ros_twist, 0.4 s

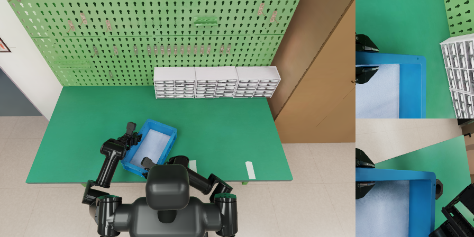R 323 161 132, 27 65 -71, 92 -40 -1, 22. L 592 226 128, 69 -31 -65, -40 -91 0, 24. Camera -161 -39 1403, 57 0 -82, -1 -100 0

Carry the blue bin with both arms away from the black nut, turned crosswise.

right_twist: {linear: {x: -0.015, y: -0.098, z: 0.023}, angular: {x: 0.00, y: 0.00, z: -0.17}}
right_gripper: {position: 0.000}
left_twist: {linear: {x: -0.005, y: -0.140, z: 0.023}, angular: {x: 0.00, y: 0.00, z: -0.16}}
left_gripper: {position: 0.000}
